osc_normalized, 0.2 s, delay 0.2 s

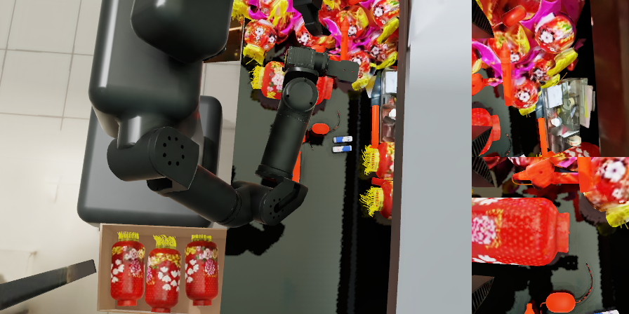R 309 114 103, 2 19 -98, -8 -98 -19, 94. L 375 235 222, 61 -10 -79, -14 -99 1, 94. Camera 186 -484 1554, -2 25 -97, 100 8 0

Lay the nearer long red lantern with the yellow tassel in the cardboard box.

[0.009, 0.011, -0.097, -0.006, -0.006, 0.001, -1.00, 0.000, 0.000, 0.000, 0.000, 0.000, 0.000, -1.00]
